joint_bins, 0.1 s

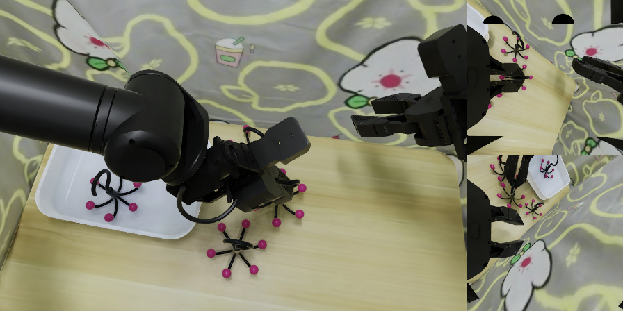R joints -64 -64 42 -116 -98 76 -10, 485 -190 227, 40 40 -82, 71 -71 0, 46. L joints 62 146 62 -127 125 30 30, 347 -57 163, 25 -43 -86, -87 -49 -1, 8. Camera 157 10 772, 36 5 -93, 14 -99 0

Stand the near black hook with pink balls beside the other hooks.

128 128 128 128 128 128 128 112 131 129 126 129 125 126 128 0
